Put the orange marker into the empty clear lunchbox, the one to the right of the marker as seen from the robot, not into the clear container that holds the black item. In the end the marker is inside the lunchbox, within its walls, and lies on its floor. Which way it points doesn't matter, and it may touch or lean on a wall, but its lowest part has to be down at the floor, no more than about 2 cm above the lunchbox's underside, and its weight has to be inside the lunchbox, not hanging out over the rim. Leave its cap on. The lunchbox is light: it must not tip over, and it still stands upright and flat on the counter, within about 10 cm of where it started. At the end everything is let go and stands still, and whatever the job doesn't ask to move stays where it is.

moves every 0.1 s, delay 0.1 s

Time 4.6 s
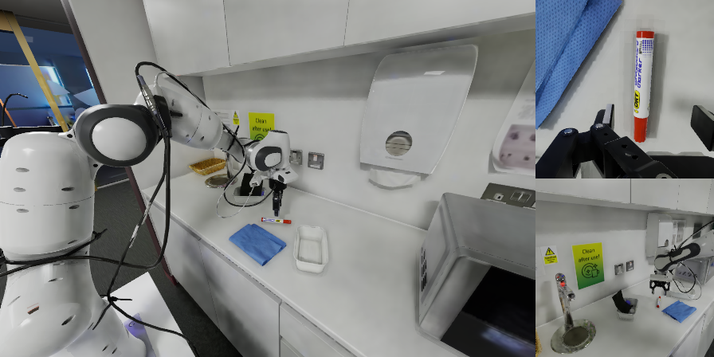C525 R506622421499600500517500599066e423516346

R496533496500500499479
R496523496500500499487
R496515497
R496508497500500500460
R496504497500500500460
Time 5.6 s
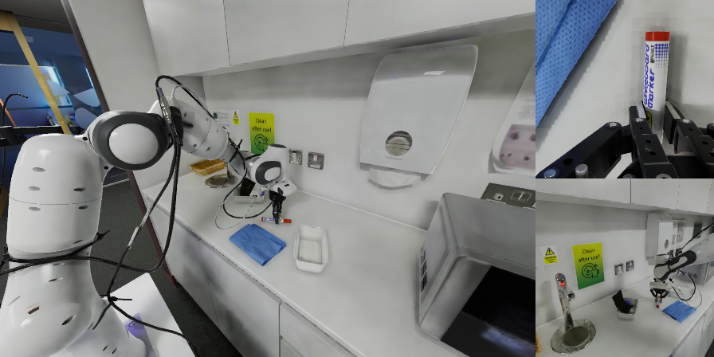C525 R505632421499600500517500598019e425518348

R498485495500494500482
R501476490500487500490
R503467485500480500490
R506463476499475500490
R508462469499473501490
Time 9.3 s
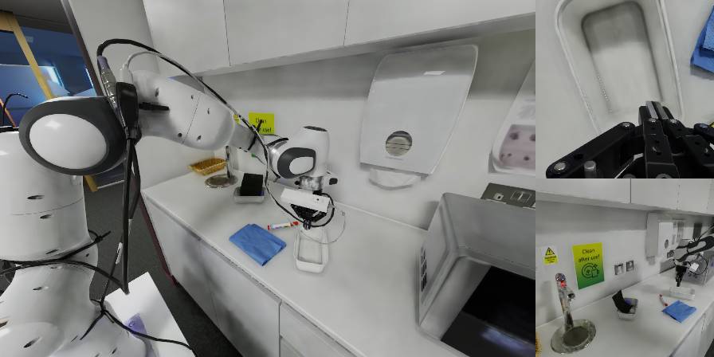C525 R530610383500600502413499549001e426512332

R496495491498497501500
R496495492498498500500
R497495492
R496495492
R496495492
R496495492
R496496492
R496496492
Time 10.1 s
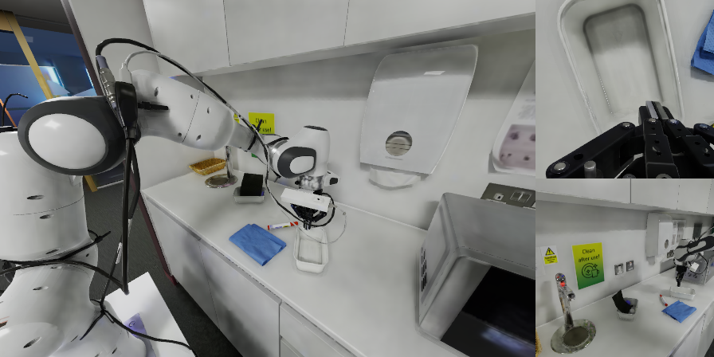C525 R530609383500600501412500548001e426512332

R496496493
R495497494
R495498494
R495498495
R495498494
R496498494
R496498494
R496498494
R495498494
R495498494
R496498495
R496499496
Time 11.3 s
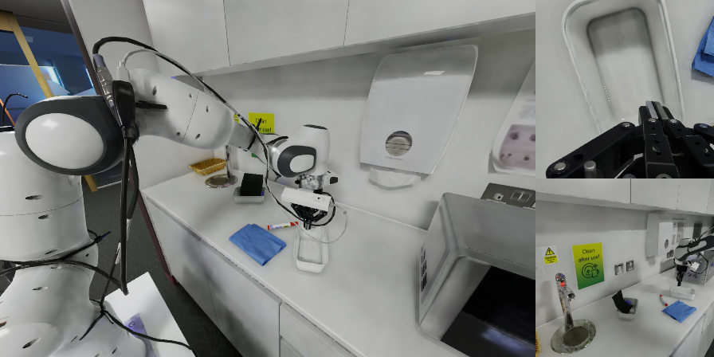C525 R530609382500600501412500548001e426512332

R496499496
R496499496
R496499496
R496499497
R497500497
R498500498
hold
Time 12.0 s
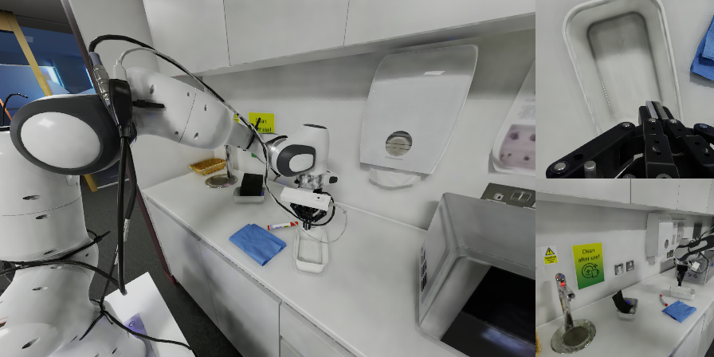C525 R529608381500600500412500547001e425512331

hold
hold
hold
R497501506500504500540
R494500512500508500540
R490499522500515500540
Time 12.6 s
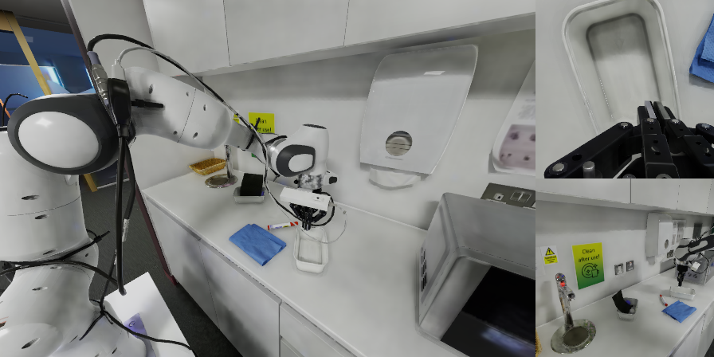C525 R529608382500600500412500548012e425511331

R486498529500521500540
R484497534500525500540
R483496536500526500540
R483495537499527500540
R483496537499528500540
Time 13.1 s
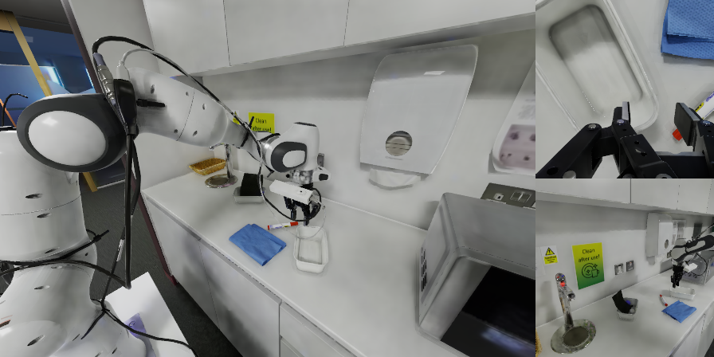C525 R523608392500600500428500569053e423511333

R485497537499528500533
R486499537500528500525
R487503536500528500517
R489507533499526500508
R494508528499521500500
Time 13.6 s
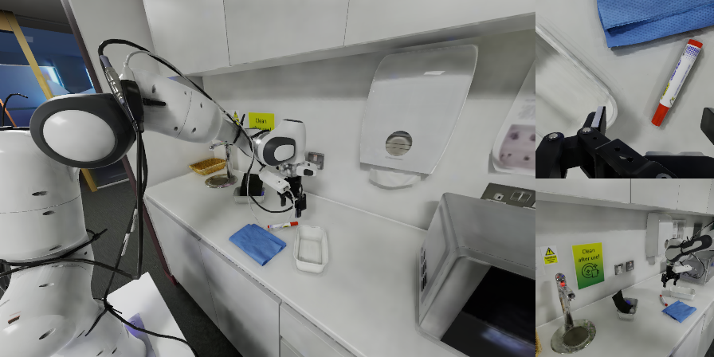C525 R516607404500600500453500588087e422511336

R497512524499518500500
R501514520500516500500
R503515519500514500500
R504514518500513500500
R505512519500511499500
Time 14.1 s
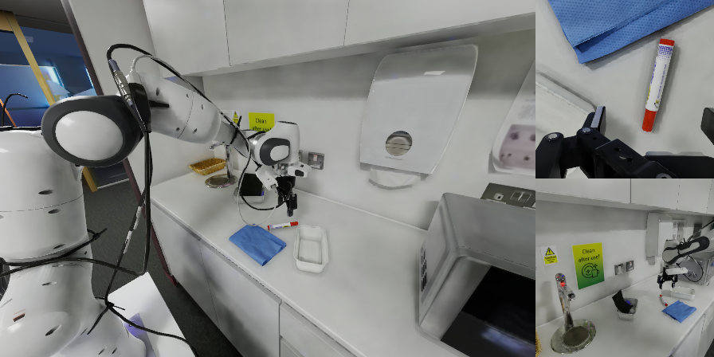C525 R512610408499600499468500595087e421512338

R506512519501510499500
R507512518501510498500
R507514517501510498500
R508513516501509498500
R508511515501507498500
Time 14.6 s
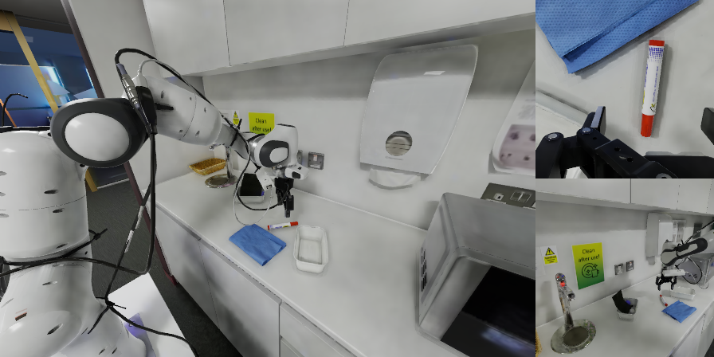C525 R511612410498600499476501597087e422513339

R509509513501505498500
R509507512501504498500
R509506512501503498500
R509506512501503498500
R509506511501503498500
R509506511501503498500
R509506511501503498500
R509506512501503498500
R509506512501503498500
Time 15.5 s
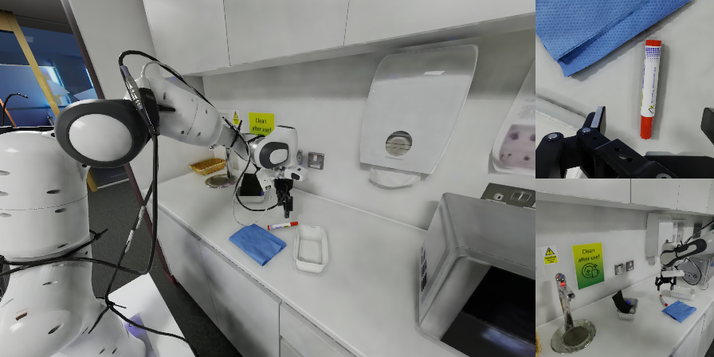C525 R511613411499600499478501598087e422513340

R508505510501503499500
R508504508
R508503507
R507503507
R506503507
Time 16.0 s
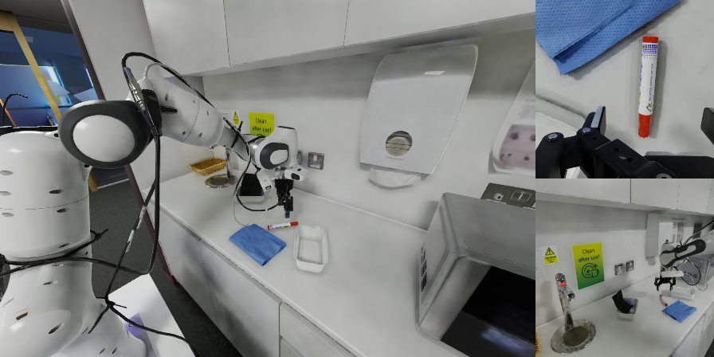C525 R512614412499600499479501598087e423514340

R505503507
R504503507
R504503506
R504503506
R504502506
R504502506
R503502506
R503502505
R503503505
R503503505
R503503505
R503502505
R503502505
R502502505
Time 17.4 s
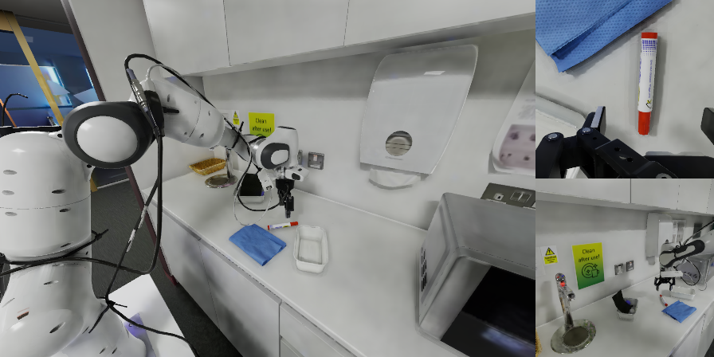C525 R513614412500600499480501598087e423514341

R502502505
R502502505
R502501504
R502501504
R502501504
R502501504
R502501504
R501501504
R500501503
R500501502
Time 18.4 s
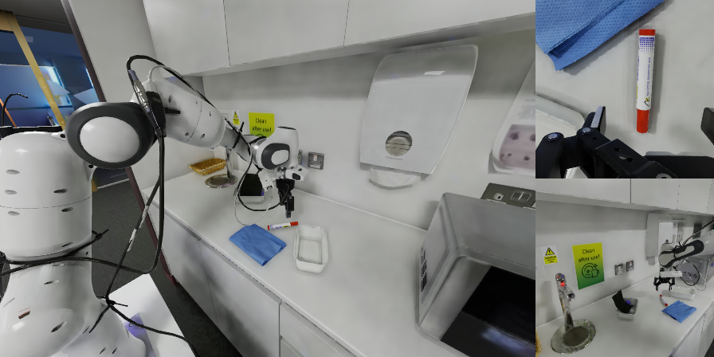C525 R513615413500600499480501598087e424515342

hold
hold
hold
R496512499501499500486
R494523496501499500486
R493523495500499500488
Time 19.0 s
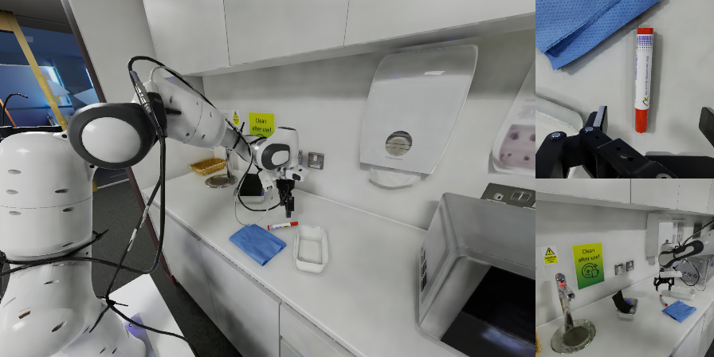C525 R513616414500600500481500598075e424515342

R493527495500499500483
R494525495500498500486
R494523496500498500486
R494519496500498500494
R495516496500498500486
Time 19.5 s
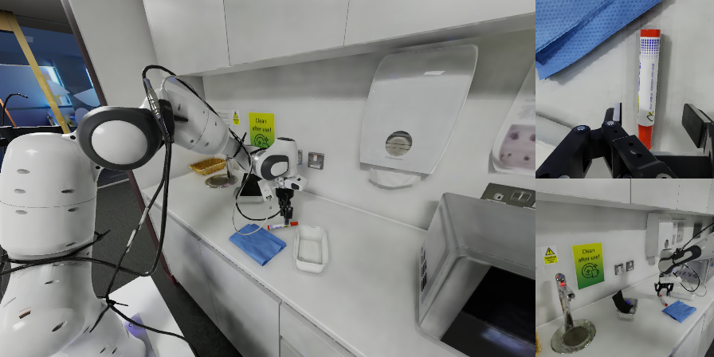C525 R512625413500600500481500598059e426516344

R495514496500498500486
R496512496500498500489
R496511497
R496508497
R496508497
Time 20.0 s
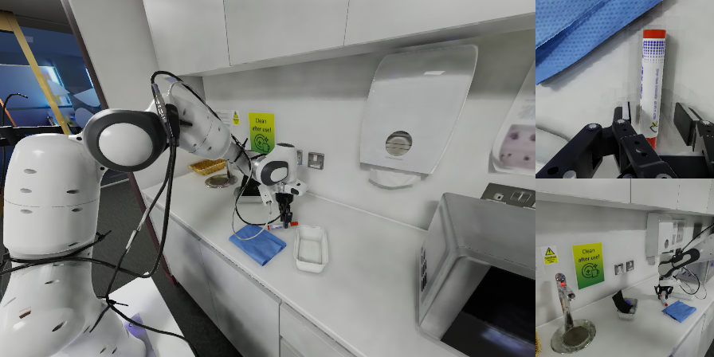C525 R512630413500600499481501598044e427517345

R495509497
R495508496
R495507496500498501460
R495504496500498501460
R496502497501498500460
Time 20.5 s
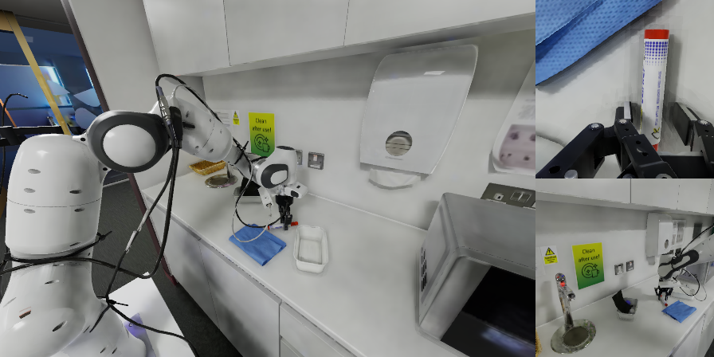C525 R512632413500600499481501598033e427518345

R496501497501498500468
R495502496500498501477
R495502495500498501482
R495502495500498501482
R495502495500498501482
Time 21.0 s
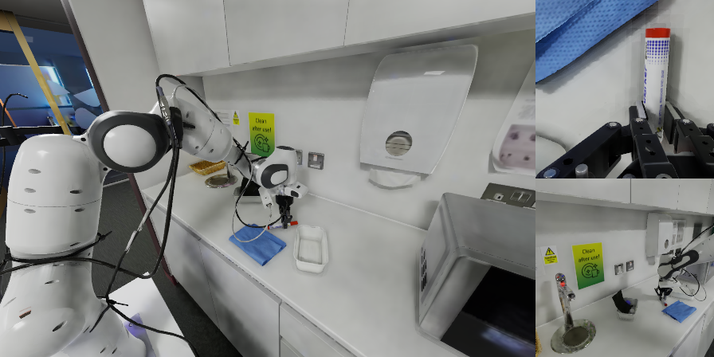C525 R513632413500600500480500598019e427518345

R495502495
R495502495
R495502495
R495502495
R495502495
R495502496
R495502496
R496502497
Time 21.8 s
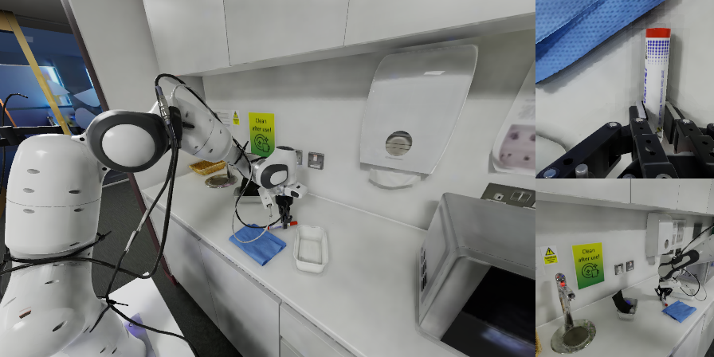C525 R512632413500600500479500598019e427518345

R497502497
R498502498
R498502498
R498502498
R498502498
R498502498
R498502498
R498502498
R498502498
R499502499
R499502499
R499502499
R499502499
R499502499
R499502499
R499502499
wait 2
R500494499500497500490
R500487499500494500490
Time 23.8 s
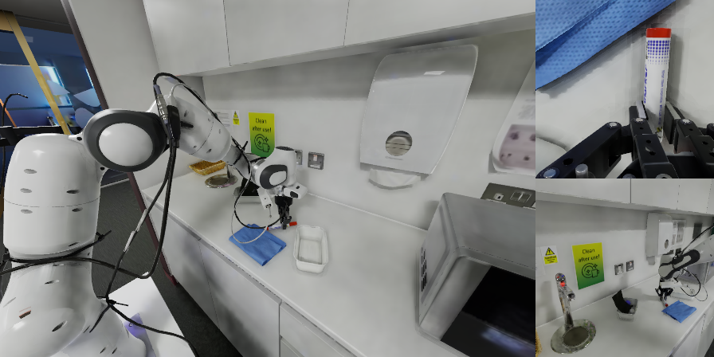C525 R511632412500600500478500598019e426517344

R502476496500487500490
R503466495500481500490
R507457492500477500490
R510450489500474499490
R513449486500473499490
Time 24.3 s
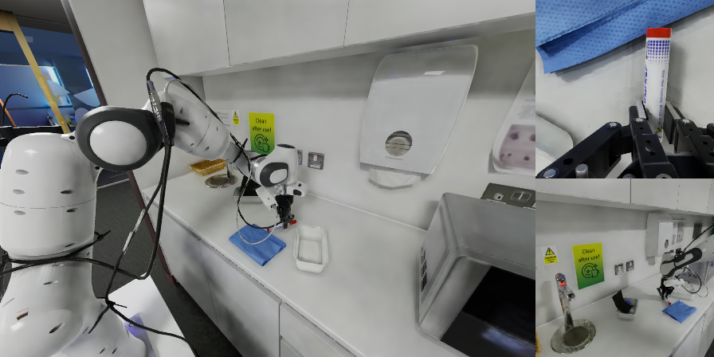C525 R512627409499600500458499591019e425515342

R516451483500472499490
R519455480499472498490
R521459478499472498490
R521465479499474498490
R520469481499477498490
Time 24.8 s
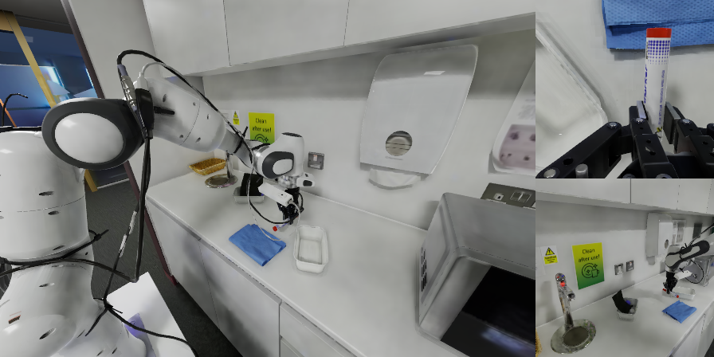C525 R516616400498600501430498571019e423512336

R518473484499480498490
R515476491498486498490
R513478493498488498490
R512479495498490498490
R513479495498490498490
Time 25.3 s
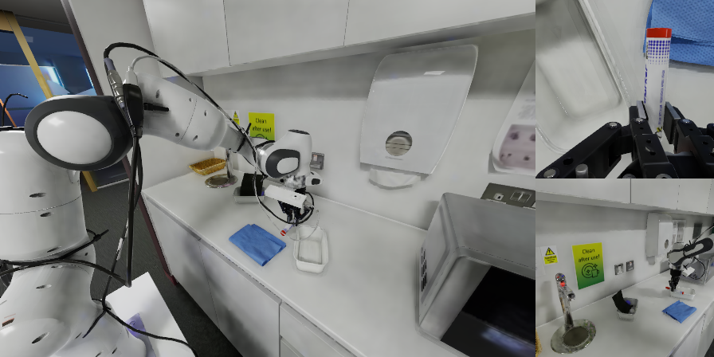C525 R519614394498600501418498557019e423511334

R513479494498491498490
R514479493499492498490
R514479493499492498490
R513479495499493498490
R511480498498495498490
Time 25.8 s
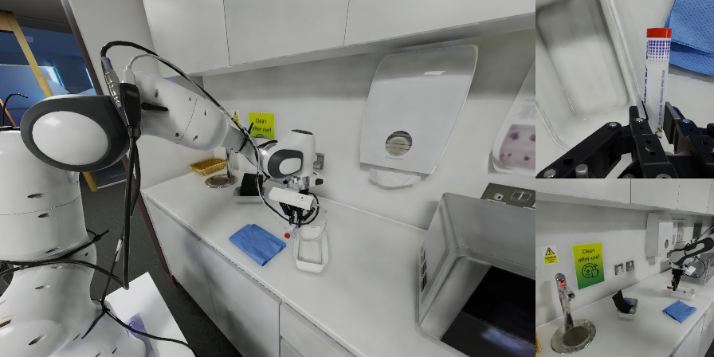C525 R521613391498600501413497549019e424511333

R509480501498497498490
R508480503498498498490
R508481503498498497490
R509481503498499497490
R509481502498499497490
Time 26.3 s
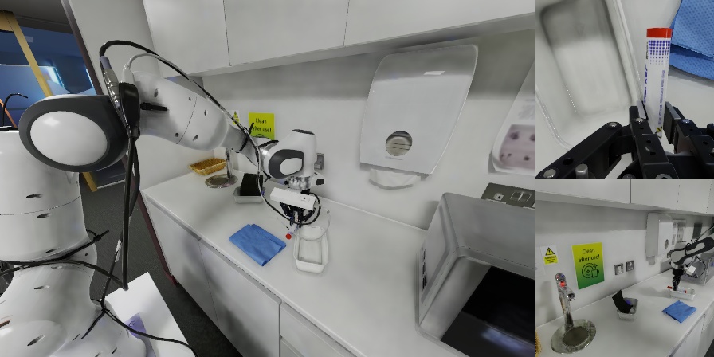C525 R521613390497600501412497547019e424511333

R509481502498499497490
R509481502498499497490
R509481502498499497490
R509481502498499497490
R508483501
R506488501
R503494500
hold
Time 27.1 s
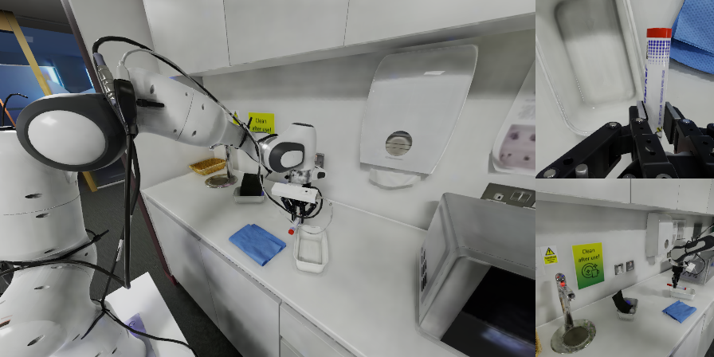C525 R523608391500600500411500545019e423511333

hold
hold
hold
hold
hold
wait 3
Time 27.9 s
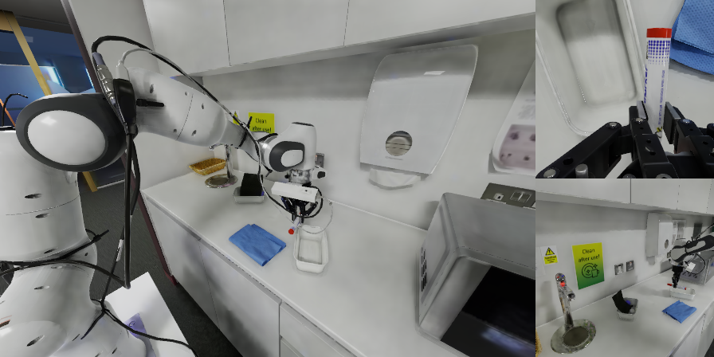C525 R523608391500600500411500546019e423511333

hold
R501501501
R508503492500496500490
R515504483500492500490
R524509472501485500490
R530513466501479501490
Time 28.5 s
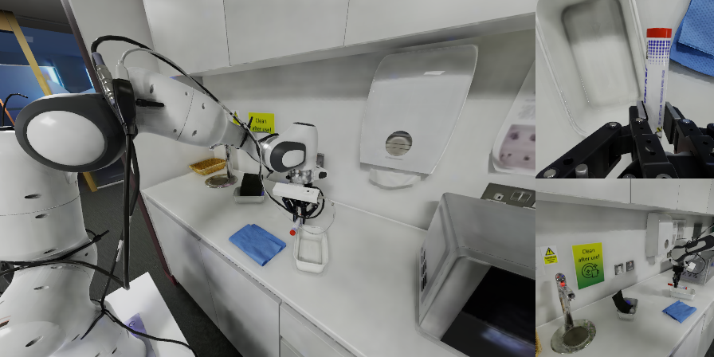C525 R525608387500600499409501542019e424511332

R524512474501483500490
R521522481501484500490
R518532488501485500490
R515532494502487499490
R513537498502490498490
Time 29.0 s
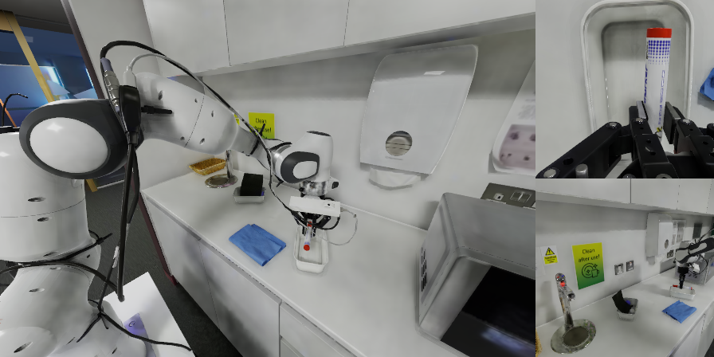C525 R531615378498600498403498526019e429514331

R510540500502494498490
R507537502502496498490
R504534502502497498490
R503526502502497497490
R503520501503497497490
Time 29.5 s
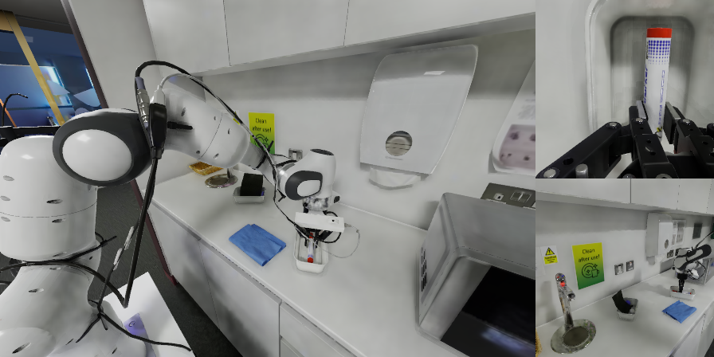C525 R533628377497600498403498523019e434517333

R502513501502497497490
R501509501502497498490
R501506501502497498514
R502506501502497497510
R502505501502497497510
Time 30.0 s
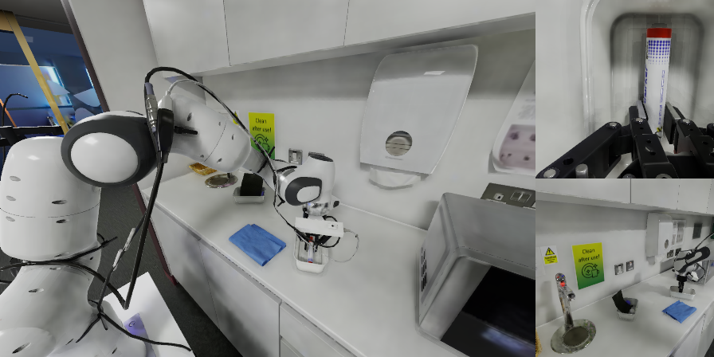C525 R533630377498600498403498523026e435518334

R502505501502497497500
R501498501502497498500
R501491501502497498500
R501473501502497498500
R501456501502497498500
R498441500502498499512
